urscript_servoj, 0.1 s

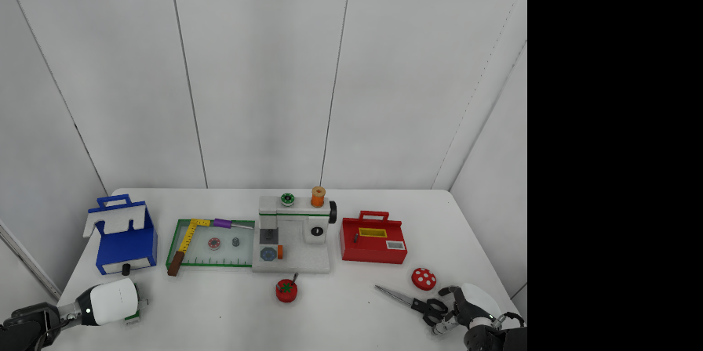R joints -67 -72 132 -16 67 13 -61, 387 -425 18, 32 56 -77, 87 -49 0, 96, tips -64 93 175, -57 212 162, -41 122 106, -58 127 97, -85 124 93. L joints -24 71 -58 10 79 -15 35, 401 361 17, 48 16 -86, 29 -96 -1, 57, tips -4 113 189, -5 191 182, 5 124 115, 24 130 113, 45 130 116. Camera 9 5 828, 74 1 -67, 0 -100 -1
servoj([-1.1653, -1.2561, 2.3044, -0.2807, 1.1669, 0.2286, -1.0664]) # right
rq_move(0) # right
set_thumb([-0.064, 0.093, 0.175]) # right
set_index([-0.057, 0.212, 0.162]) # right
set_middle([-0.041, 0.122, 0.106]) # right
set_ring([-0.058, 0.127, 0.097]) # right
set_little([-0.085, 0.124, 0.093]) # right
servoj([-0.4113, 1.2470, -1.0169, 0.1662, 1.3723, -0.2680, 0.6055]) # left
rq_move(102) # left
set_thumb([-0.004, 0.113, 0.189]) # left
set_index([-0.005, 0.191, 0.182]) # left
set_middle([0.005, 0.124, 0.115]) # left
set_ring([0.024, 0.130, 0.113]) # left
set_little([0.045, 0.130, 0.116]) # left

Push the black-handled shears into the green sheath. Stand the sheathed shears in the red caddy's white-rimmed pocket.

servoj([-1.1516, -1.2401, 2.2991, -0.2738, 1.1739, 0.2206, -1.0725]) # right
rq_move(109) # right
set_thumb([-0.064, 0.103, 0.176]) # right
set_index([-0.056, 0.201, 0.165]) # right
servoj([-0.4712, 1.2399, -1.1306, 0.1929, 1.3435, -0.2168, 0.6356]) # left
rq_move(212) # left
set_thumb([-0.005, 0.124, 0.186]) # left
set_index([-0.006, 0.179, 0.181]) # left
